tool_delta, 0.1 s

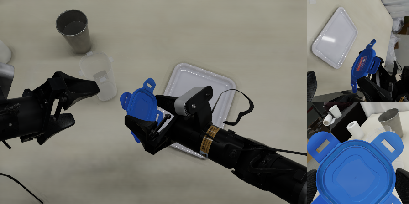R -13 528 179, -80 32 50, 59 51 62, 87. L -132 461 167, 68 61 40, 56 -79 27, 99. Camera 782, 0 94 35, 100 0 0

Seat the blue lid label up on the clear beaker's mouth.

R530480470515521499489 L474535503487484483500
